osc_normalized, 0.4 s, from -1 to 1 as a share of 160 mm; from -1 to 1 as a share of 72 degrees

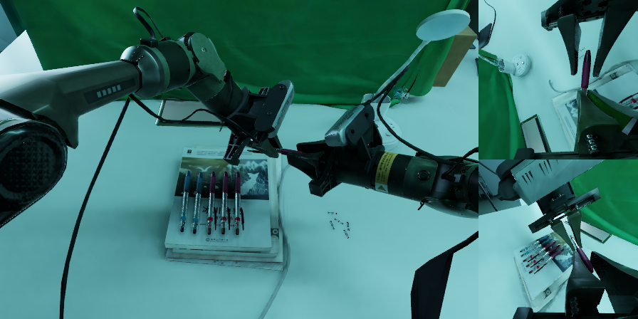R 360 -60 157, 58 71 -39, 78 -63 -1, 25. L 386 -18 144, 5 -63 -77, -82 42 -40, 8. Camera 5 53 518, 68 -2 -73, 2 -100 4

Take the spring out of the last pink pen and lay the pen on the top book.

[-0.007, 0.012, 0.001, -0.002, -0.001, 0.004, 1.00, 0.007, 0.001, 0.004, 0.001, -0.001, 0.004, 1.00]
